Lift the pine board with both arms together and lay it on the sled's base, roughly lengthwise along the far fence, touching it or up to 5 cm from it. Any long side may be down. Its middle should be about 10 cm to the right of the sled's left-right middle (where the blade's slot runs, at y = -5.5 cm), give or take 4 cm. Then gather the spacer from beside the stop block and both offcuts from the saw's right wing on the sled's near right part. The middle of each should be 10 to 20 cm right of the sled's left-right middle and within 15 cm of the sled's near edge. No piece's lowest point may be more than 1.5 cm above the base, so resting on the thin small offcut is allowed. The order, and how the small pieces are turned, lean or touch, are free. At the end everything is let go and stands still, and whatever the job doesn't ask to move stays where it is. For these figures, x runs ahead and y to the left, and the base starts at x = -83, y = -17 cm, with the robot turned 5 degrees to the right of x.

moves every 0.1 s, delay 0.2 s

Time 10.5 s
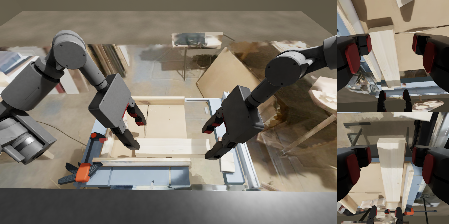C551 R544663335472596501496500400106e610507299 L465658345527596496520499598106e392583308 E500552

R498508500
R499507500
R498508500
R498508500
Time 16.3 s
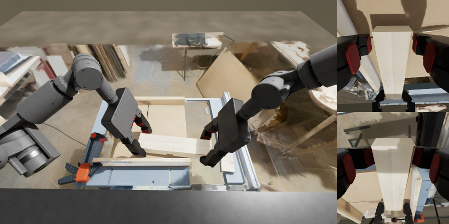C551 R542674334473596504484500401060e601511302 L471673343527596496519499598083e394591305 E500552

L501499502500500500460
L500500501500500500460
L500500500500499500460
L500500499500499500460
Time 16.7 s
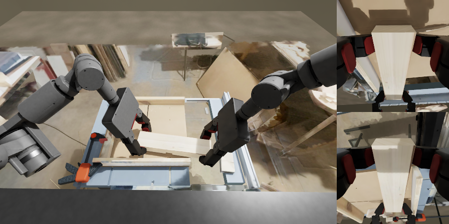C551 R542673335472596505483500401061e601511302 L471673343527596496520498598061e394591305 E500552

R500495501 L500495501
R500491502 L500491502
R500485506 L500485506
R499481509 L499481509
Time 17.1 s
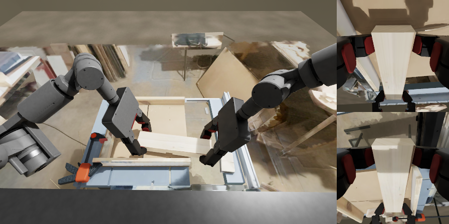C551 R542671336473596505484500401061e602510301 L471670344527596496519499598062e395589306 E500552

R497478521502498500490 L496478518502499500490
R494476532503497500490 L493475526504497500490
R494476536504497500490 L493474529504497500490
R493476535503497500490 L493475530504497500490
